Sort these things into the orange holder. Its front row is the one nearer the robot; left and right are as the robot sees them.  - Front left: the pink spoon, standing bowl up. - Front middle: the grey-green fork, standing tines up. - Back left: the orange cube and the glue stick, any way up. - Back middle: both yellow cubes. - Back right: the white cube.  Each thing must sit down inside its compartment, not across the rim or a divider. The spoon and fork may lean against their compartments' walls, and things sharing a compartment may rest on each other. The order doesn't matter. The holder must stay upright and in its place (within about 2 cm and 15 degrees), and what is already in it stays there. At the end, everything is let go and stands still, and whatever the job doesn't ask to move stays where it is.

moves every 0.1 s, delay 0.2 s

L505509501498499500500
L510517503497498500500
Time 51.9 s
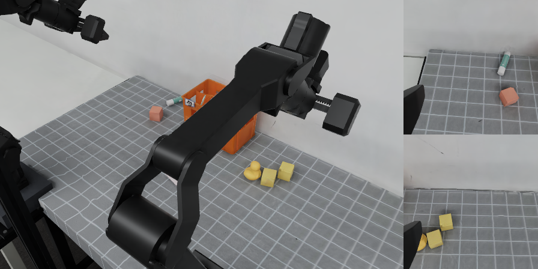C539 R551600393549565557578497437086 L427603489546562563582499442086

L520535506494496501493
L527547508492495502493
L532555508491493502493
L534558509491492503500
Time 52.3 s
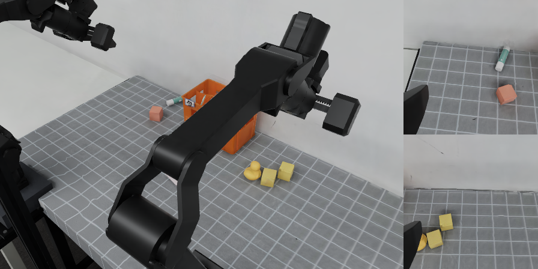C539 R551600393549565557578497437086 L433613491543566561583497445078

L534559510492491503490
L534559509493491503500
L533556509495490503486
L533554509496490504495
